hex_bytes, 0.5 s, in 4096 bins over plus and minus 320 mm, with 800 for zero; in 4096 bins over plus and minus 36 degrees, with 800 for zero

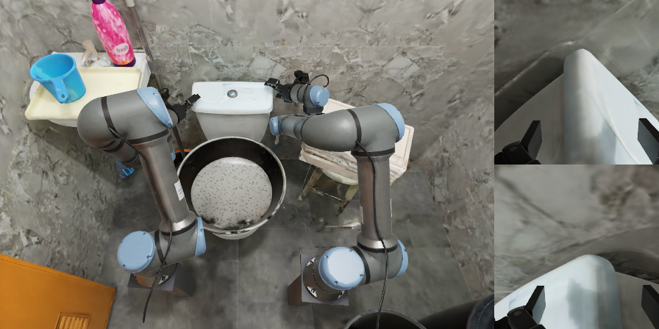R 123 935 978, -56 51 66, 64 77 -5, 87. L -234 938 901, 41 34 85, 64 -77 0, 87. Camera 1666, 1 86 51, 100 -1 0

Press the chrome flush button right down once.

81F83B7688008008000027F780F7748057FB7FC001
